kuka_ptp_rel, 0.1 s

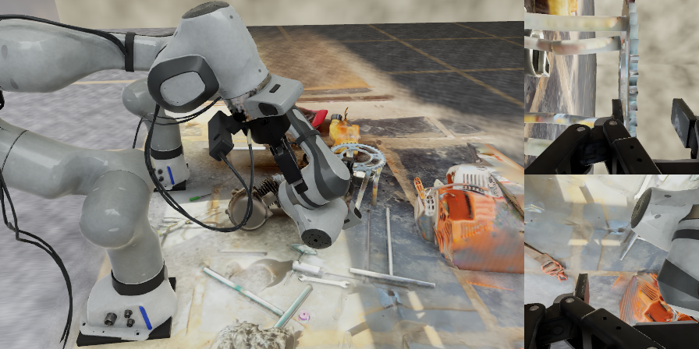R joints -3 -64 -7 -162 -2 125 -7, 343 -349 385, 45 3 -89, -2 100 2, 88. L joints -45 57 -14 -75 84 65 -44, 572 -26 207, 50 86 3, -2 -2 100, 43. Camera 204 -957 770, 10 85 -52, 99 -11 0

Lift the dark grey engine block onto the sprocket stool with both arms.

L: PTP_REL {A1 -1.27, A2 1.31, A3 0.02, A4 2.34, A5 -0.16, A6 -0.89, A7 0.77}
L: GRIP(41.9)
